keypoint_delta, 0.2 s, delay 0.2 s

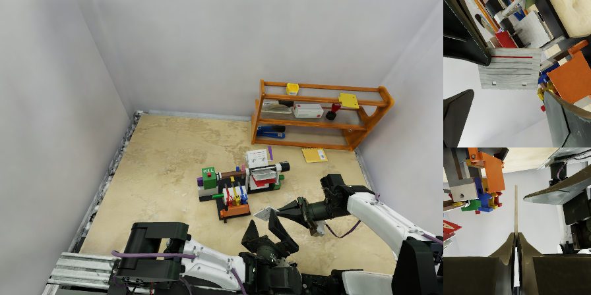R 200 676 259, -82 57 -1, -8 -14 -99, 3. L 145 673 236, 34 30 89, -57 82 -6, 88. Camera 819, 1 79 62, 100 -2 0

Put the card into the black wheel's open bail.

R500500500500499496500501505 L509505513502507495506499497
